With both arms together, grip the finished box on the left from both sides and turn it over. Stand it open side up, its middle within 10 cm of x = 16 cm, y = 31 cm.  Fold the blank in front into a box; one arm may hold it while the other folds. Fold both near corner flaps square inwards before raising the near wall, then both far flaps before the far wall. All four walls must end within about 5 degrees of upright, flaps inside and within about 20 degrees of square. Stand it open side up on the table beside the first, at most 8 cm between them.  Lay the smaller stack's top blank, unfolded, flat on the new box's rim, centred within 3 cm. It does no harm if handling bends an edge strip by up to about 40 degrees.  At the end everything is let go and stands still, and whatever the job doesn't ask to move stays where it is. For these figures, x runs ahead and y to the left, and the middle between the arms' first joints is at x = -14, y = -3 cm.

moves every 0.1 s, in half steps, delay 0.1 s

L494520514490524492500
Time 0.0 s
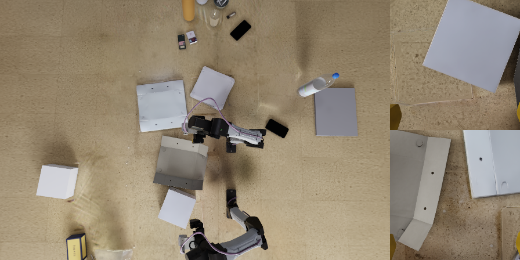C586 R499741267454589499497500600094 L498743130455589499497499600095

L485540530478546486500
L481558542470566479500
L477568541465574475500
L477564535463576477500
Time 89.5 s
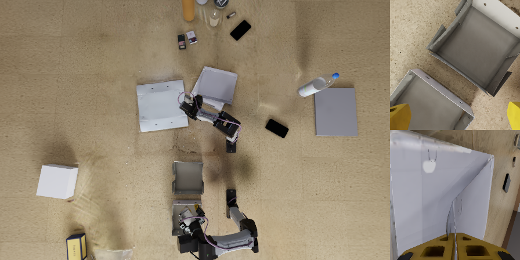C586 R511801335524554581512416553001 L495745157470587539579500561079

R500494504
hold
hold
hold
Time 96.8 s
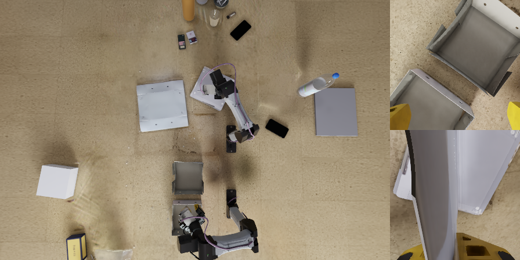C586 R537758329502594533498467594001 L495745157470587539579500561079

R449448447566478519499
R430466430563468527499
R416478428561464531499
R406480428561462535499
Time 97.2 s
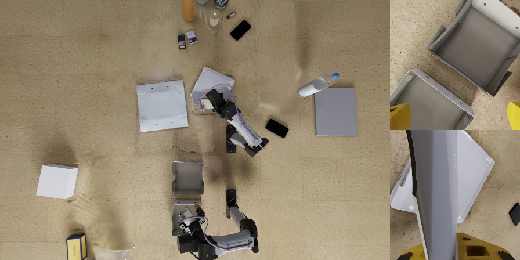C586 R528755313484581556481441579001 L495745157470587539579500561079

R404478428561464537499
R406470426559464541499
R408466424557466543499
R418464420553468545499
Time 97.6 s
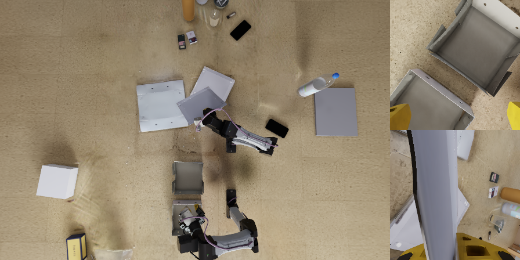C586 R514758295456562565467421552001 L495745157470587539579500561079

R424462414549470547499
R440462407543470547499
R450462399537470547499
R466464391527472545499
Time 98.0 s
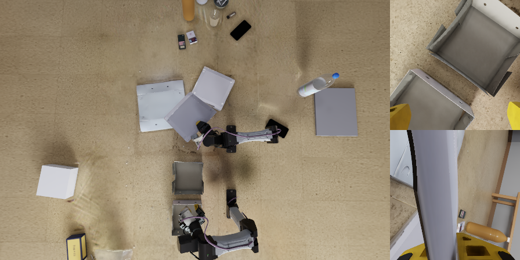C586 R503760276430540559468408523001 L495745157470587539579500561079

R481468386521472540499
R499474378513474536499
R513482372505476534499
R527490369499476530499
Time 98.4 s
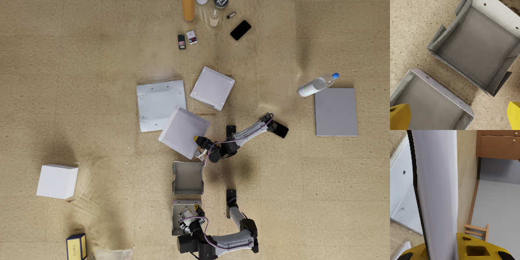C586 R502759252412524541476403505001 L495745157470587539579500561079

R535500367493478526499
R539506367491480524499
R539506367488480522499
R539500365484478522499
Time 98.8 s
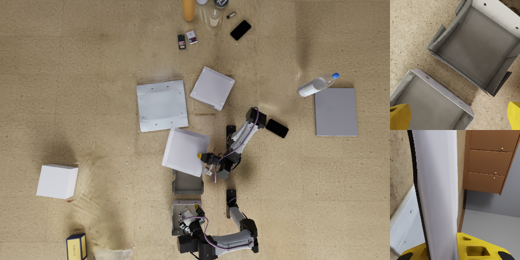C586 R508765225404518521480402493001 L495745157470587539579500561079

R537494359480476522499
R533490361476476519499
R529492361476478517499
R523498380476488511499
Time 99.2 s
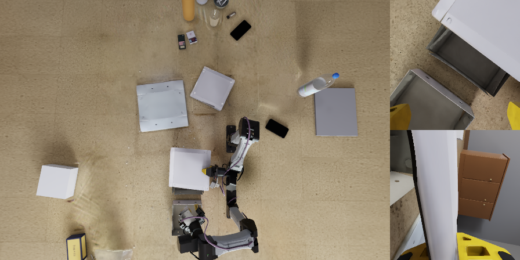C586 R515770202401514502486402488001 L495745157470587539579500561079

R516504398476496507499
R507494440476504505499
R501488476478506505499
R498484500482508506499
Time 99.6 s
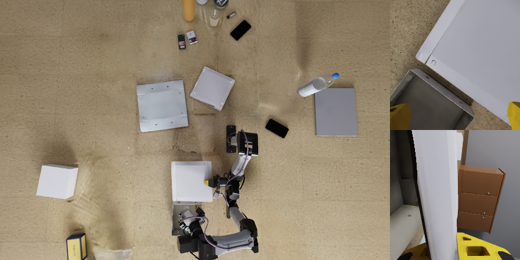C586 R517773189401514497486401491001 L495745157470587539579500561079

R498484504486508506499
R498484504488508506499
R498484502488506506499
R498486500490504506499
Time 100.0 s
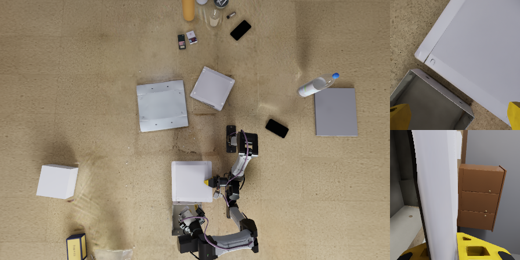C586 R517772189401513498487401495001 L495745157470587539579500561079

R498490500494504504499
R498494500
hold
hold
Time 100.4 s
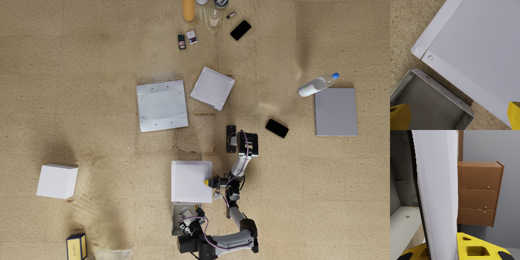C586 R517771189401511500489401498001 L495745157470587539579500561079

hold
hold
R486524496
R474546491
R478568494500498498499
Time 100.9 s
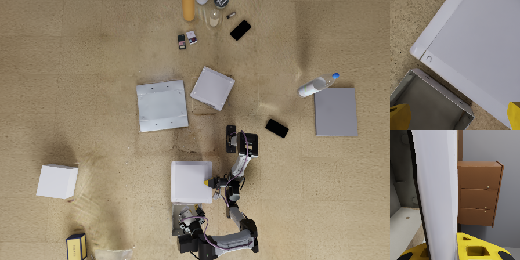C586 R516773188400510501490401499001 L495745157470587539579500561079

R486580498502496494499
R496572496498494492499
R498566496494494490499
R500556500494496492499
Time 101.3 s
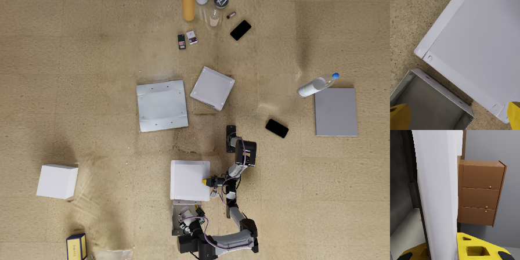C586 R514783188401512501488401496001 L495745157470587539579500561079

R500546504496496492499
R498530504496496484514
R498518506497496476511
R498514506499498462519
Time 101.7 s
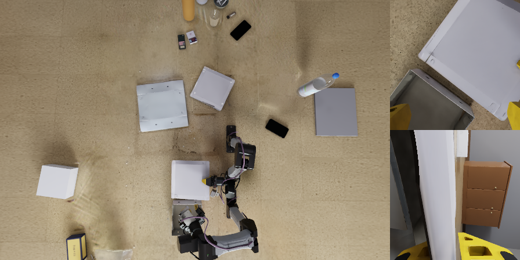C586 R514788188401516500484401497012 L495745157470587539579500561079

R498508506499498452511
R502518510501498442513
R506536520507496434507
R529544525511496444500
